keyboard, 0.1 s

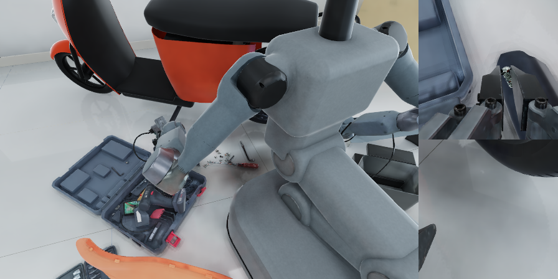R 469 935 1005, -55 60 58, 73 0 69, 101. L -281 923 880, -45 74 50, 74 0 67, 9. Camera 1033, 0 71 70, 100 0 0

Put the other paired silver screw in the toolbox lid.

L> a15 f1 s3 q1 x9
